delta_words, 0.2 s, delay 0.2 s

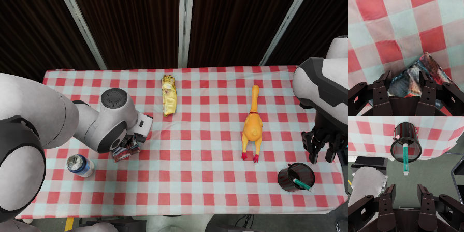R 414 663 153, 6 76 -64, 100 0 9, 38. L -171 873 282, -2 100 -1, -30 -1 -95, 48. Camera 899, -1 92 39, 100 1 0

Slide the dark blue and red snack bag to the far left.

R right 0 open 1 L left 74 down 3 away 20 tipright 1 close 1
